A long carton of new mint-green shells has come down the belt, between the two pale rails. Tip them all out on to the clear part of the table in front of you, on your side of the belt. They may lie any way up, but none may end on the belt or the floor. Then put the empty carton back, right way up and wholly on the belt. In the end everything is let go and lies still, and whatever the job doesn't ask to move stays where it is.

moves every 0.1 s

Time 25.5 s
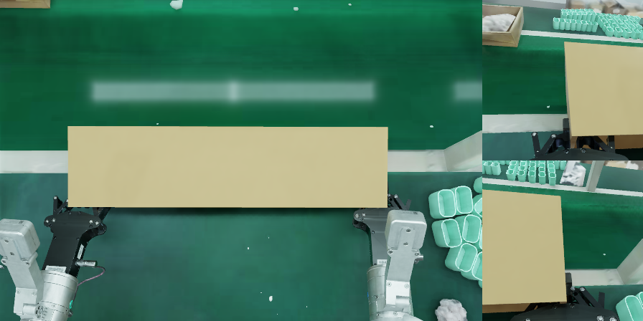C578 R556682277509534594599484497006e616633177 L437682275509533594599484497006e386634154

R501503472517500500500e495509475 L501503472517500501500e510502474
R501504473516500501500e491513473 L501504473516500500500
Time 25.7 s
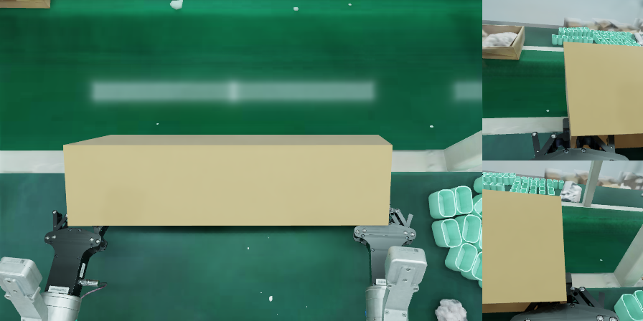C578 R556681272508520598599485495006e615635173 L438681270509521597599485494006e388634149

R501506474515500501500 L500504475515500500500
R500505483508501501500 L499503485509500500500
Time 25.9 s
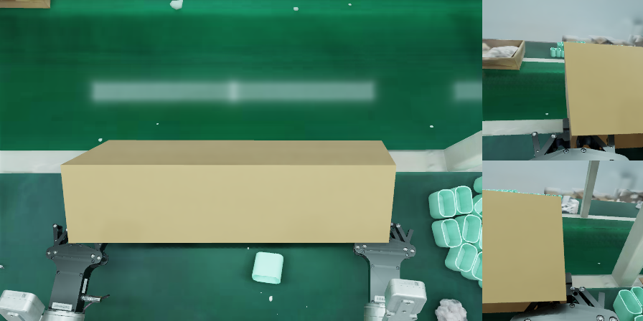C578 R556682267508511599599486493006e613637169 L438682265509511599599486493006e390636146

R500503486508501500500 L499502487509500500500
R500497487513500500500e486514479 L500496487513500500500
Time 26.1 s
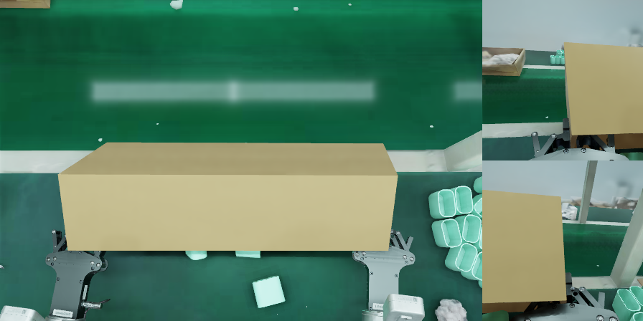C578 R556681265508502600599486492006e612639167 L438681263509503600599487492006e392637144

R500503488510500500500e485514476 L500502488510500500500
R501504488509501501500 L500501490510500500500
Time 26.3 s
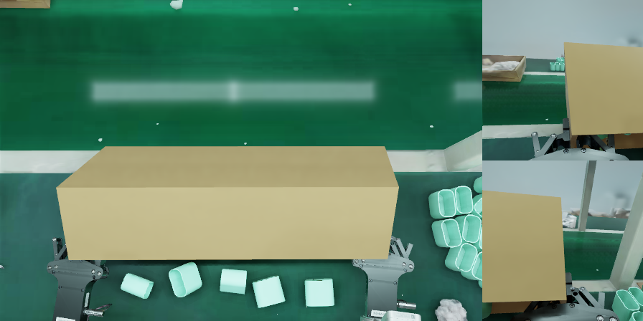C578 R556681262508495600599487491006e609641163 L438682260509495600599487491006e395639143

R501500491509501501500 L500498492510500500500
R500500493508500501500 L500498494509500500500
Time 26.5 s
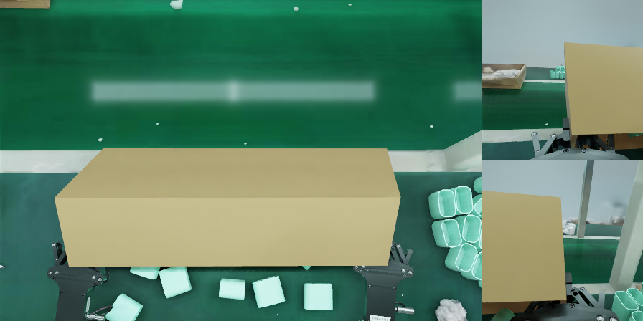C578 R556681261508488599599488491006e607643161 L438681258509488599599488490006e397641142

R500500495506500500500e484510479 L500498496506500500500
R500500495507501500500e480512474 L499497496507500500500
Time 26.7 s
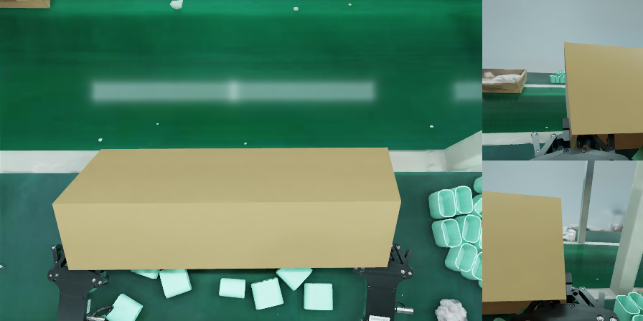C578 R556680260507483598599488490006e604645158 L438681257508484598599488490006e399643142

R501500491509501501500 L500495494510500501500
R501501494505501501500 L500498497507500501500e514509495
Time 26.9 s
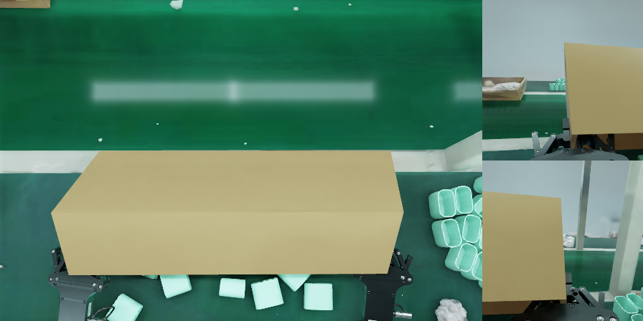C578 R556680259508478597599489489006e601647155 L438681256509479597599489489006e401645142

R500500498503501500500e486506485 L500498500504500500500e511507496
R499497499504500500500e483507482 L499496499505500500500
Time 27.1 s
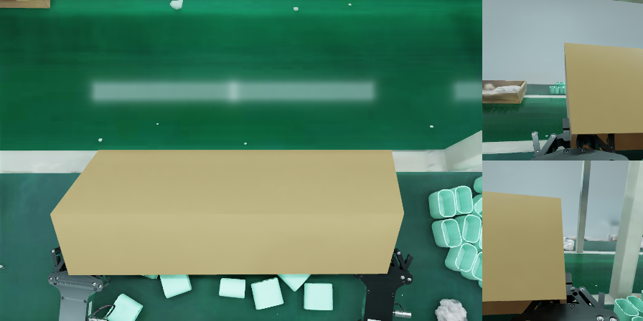C578 R556680258508475596599489489006e598648152 L438680256508475597599489489006e404646141

R501500498 L500497499503500500500
L500497501
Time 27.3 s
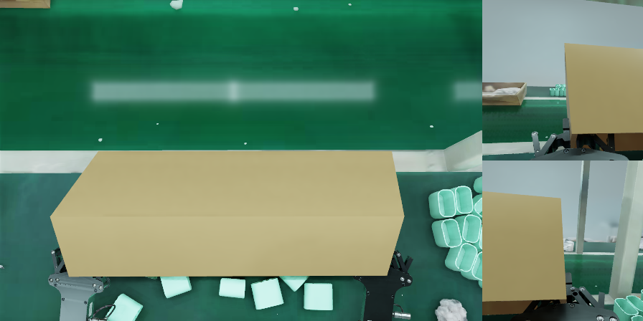C578 R556680258508474596599490489006e596649150 L438680256508474596599489489006e404647141

L500497501
L500497500
L500497500
L500498501
L500498501
L500498500
L500498500
L500498500
L500498500
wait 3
R500499505500500500507 L500498505500500500507
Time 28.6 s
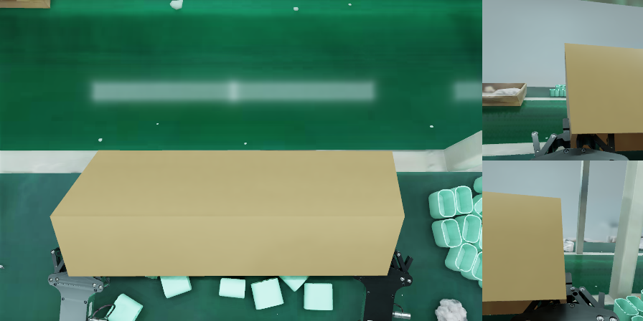C578 R556680258508474596599490489006e596649151 L438680256508474596599490489006e404647141

R500498510500499499500 L500497510500499499500
R499496517498499499500 L499495517498499499500
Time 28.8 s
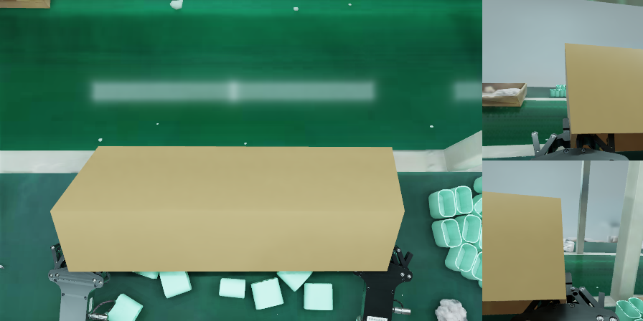C578 R556680261508475596599490489006e596649151 L438680259508475597599489489006e404647142

R500494520495499499500e501499500 L499494520496500499500
R499488521491499499500e507493498 L499487521492500500500
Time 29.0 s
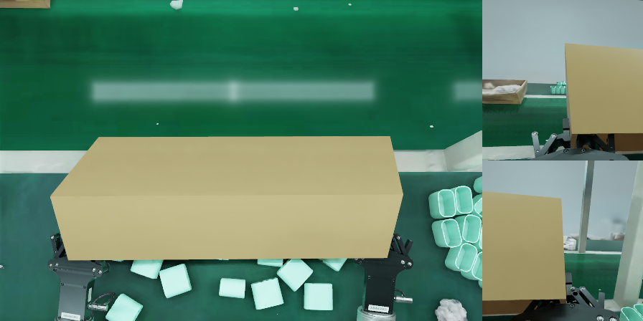C578 R556678265507480598599489490006e597649152 L438679263508480598599488490006e402646143

R500486518488500500500 L500484520488500500500e483486500
R499484520485500499500 L499482521485500499500e481483501
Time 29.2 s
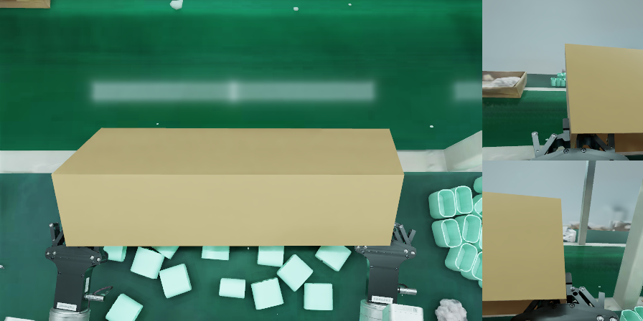C578 R556676269508490599599487491006e600646152 L438676267507491599599487491006e398643144

R499485523482499499500 L499484524483500499500
R499485524482499500500 L500484525483500500500
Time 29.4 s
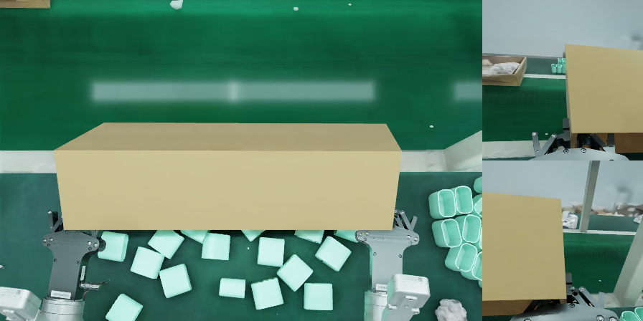C578 R556675274508506600599486493006e603644154 L438675272507505600599485493006e394640145

R499485525483499499500 L499485525483500500500
R498487525483499499500 L499487525483500500500
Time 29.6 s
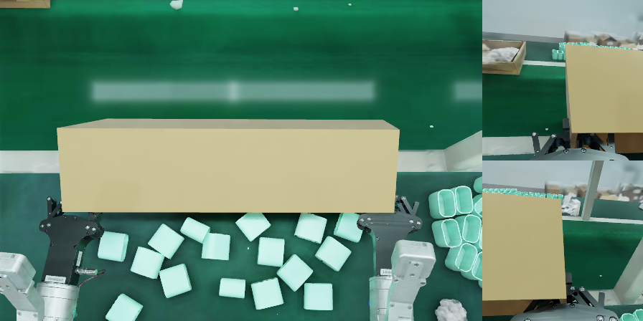C578 R556674279508520598599485495006e605644157 L438674277507520598599484496006e391638149

R499488525483499499500 L499489525483500500500
R499489525483500500500 L499490525483500500500
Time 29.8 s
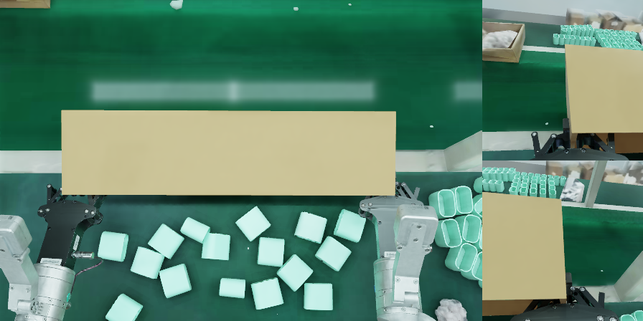C578 R556673283508534594599484498006e605645162 L438674281508534594599483498006e389638154

R499490525484500500500 L499490524483500500500
R498491525484500500500 L498491524484500500500
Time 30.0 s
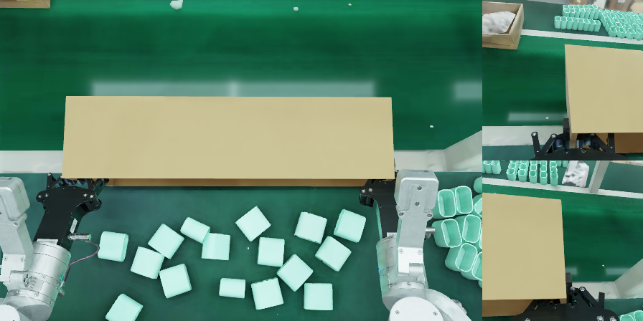C578 R556673287508547588599483500006e602649168 L437673285508547588599483500006e389640161

R499492525484500500500 L499492524484500500500
R499494524483500500500 L499495524483500500500
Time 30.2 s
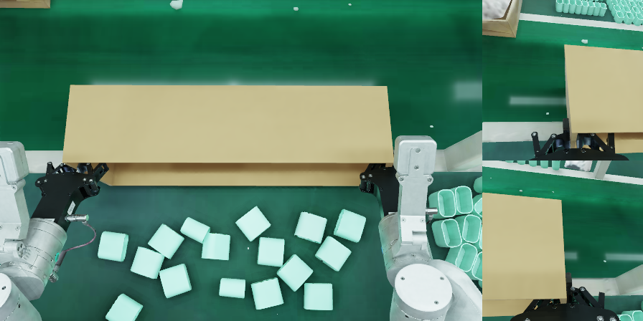C578 R556674290508559580598483503006e597653176 L437674289508559580598483503006e391643169

R499494524484500500500 L499495524484500500500
R498496523484500500500 L499497523484500500500
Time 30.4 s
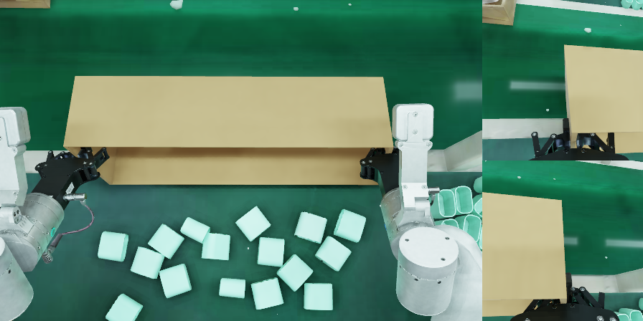C578 R556674293508567574598483505006e592656182 L437674292508567574598483504006e393646176

R498498522483501500500 L499500521483500500500e517505552
R499498522483500500500e540444569 L499501521482500500500
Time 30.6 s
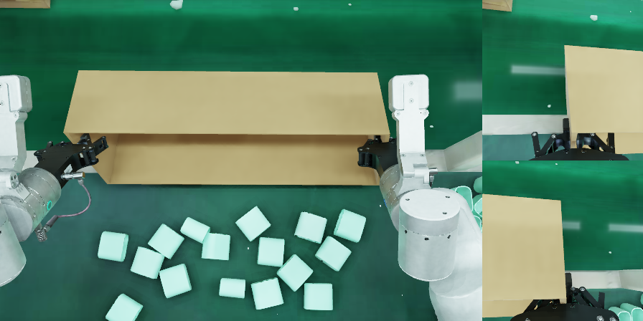C578 R554676297507579561599486507007e591652196 L436675296507579561599485508006e397647189

R502498522482499499500e559411574 L501502520482500500500
R511497521481500496500e541409567 L508502517482501498500e504476551
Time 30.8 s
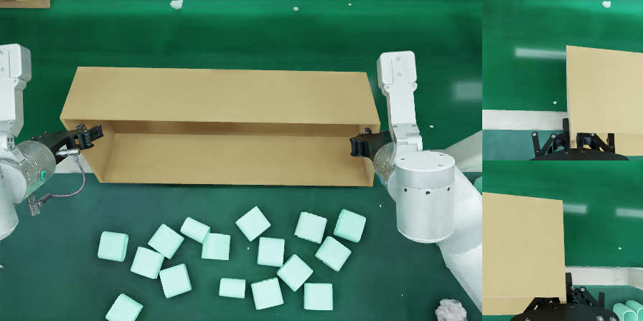C578 R552679299505585552599488510007e600641206 L434676299506585552599487511007e399646197

R513493523482501496500e511427555 L510503515482502498500e492458549
R506490523485500498500 L504502515483501500500
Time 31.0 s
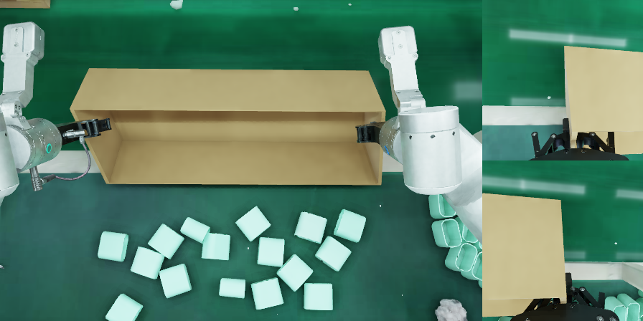C578 R555679302508593535599487511006e602624220 L437678301509593537598486512006e398636209

R502494519486500499500 L500501514484501500500
R499500526493499500500 L497504523492499502500
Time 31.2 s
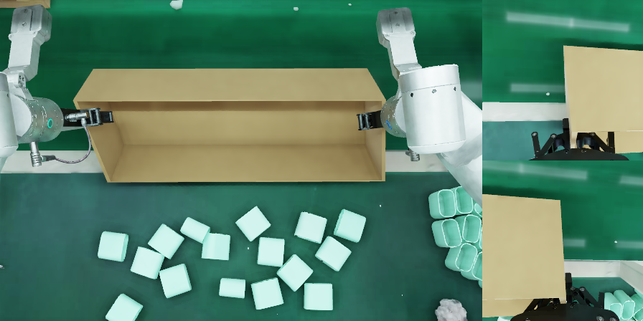C578 R555680306508596527598488513006e599619226 L437679305509596527598487513006e398628217

R498503536500498501500 L497506534499498503500
R499504521e490488513 L500507520e508485517
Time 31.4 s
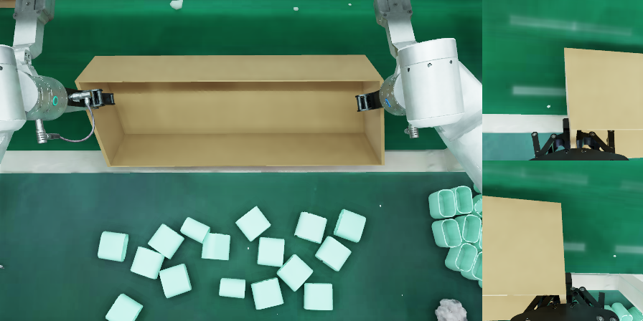C578 R555680313507596527598488514006e595617229 L437680311508596528598488514006e402626221

R498506520500499502500e491485512 L499507519499499502500e507481516
R499507529500497503500 L497509528500498504500
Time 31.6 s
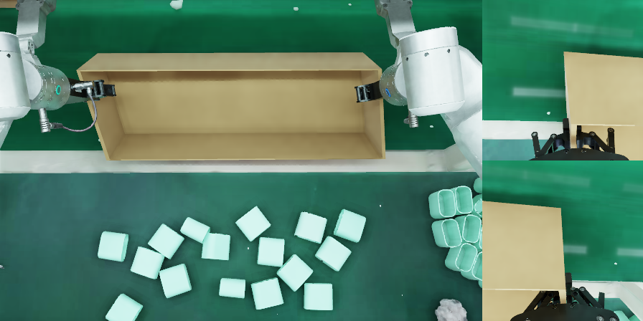C578 R555681318505596528598490515006e593615232 L437681316506596528598489515006e403623225

R499506522 L498508521500498503500
R499508521503499503500 L499510521502499503500
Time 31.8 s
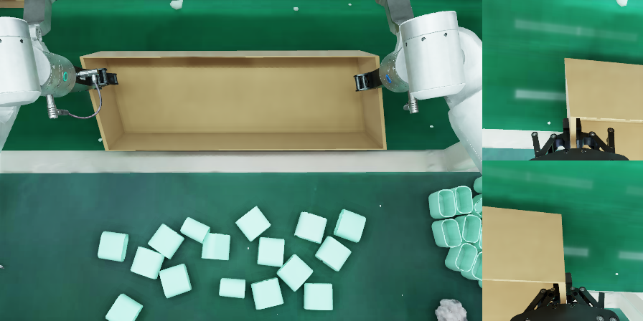C578 R555682323503596529598492517006e590614234 L436682321504595529598491516006e407622228

R499510526505498504500e492493507 L498512526505499505500e514490513
R499511519503499504500e494488507 L500511519503498504500e510489511
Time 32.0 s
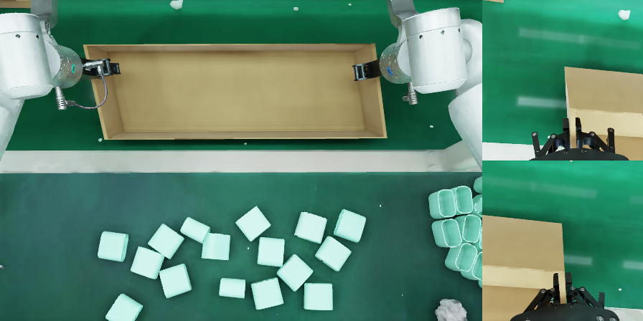C578 R555684327500595532598494517006e589614235 L436684325501595532598493517006e410621230

R500508515504499502500 L499509515504499504500
R500508515505499503500 L499509515505500504500
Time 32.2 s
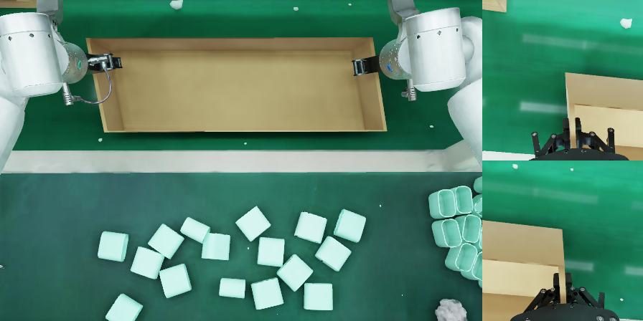C578 R554686331497593536598496518006e588612236 L436686330498593536598496518006e412619232

R500509513504500503500 L499509512504500503500
R501509509503500502500 L500508509503499502500
